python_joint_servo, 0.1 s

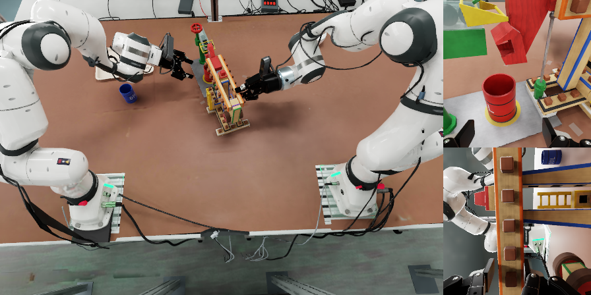R joints 10 22 16 -137 94 99 -67, 320 -76 212, -29 96 -1, -3 -2 -100, 41. L joints -3 37 -23 -111 -77 141 135, 552 114 90, -1 -84 -54, -100 0 1, 86. Camera -257 11 1030, 39 -1 -92, -5 -100 -1
right.servo_j([0.168, 0.381, 0.277, -2.385, 1.641, 1.720, -1.168])
right.gripper.move(0.041)
left.servo_j([-0.052, 0.653, -0.398, -1.935, -1.342, 2.456, 2.355])
left.gripper.move(0.086)

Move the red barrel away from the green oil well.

right.gripper.move(0.040)
left.servo_j([-0.065, 0.742, -0.414, -1.844, -1.393, 2.479, 2.399])
